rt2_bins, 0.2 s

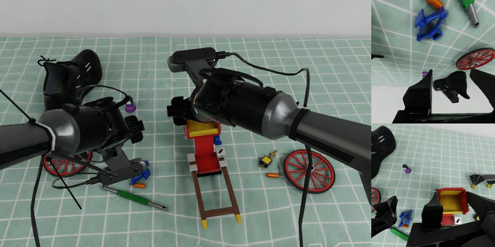R 427 14 113, 59 7 -81, 13 -99 1, 72. L 381 213 70, 49 23 -84, -38 92 3, 83. Camera 12 52 577, 63 -1 -77, -1 -100 1

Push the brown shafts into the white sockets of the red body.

0 127 130 129 129 126 148 174 128 128 128 128 128 128 47
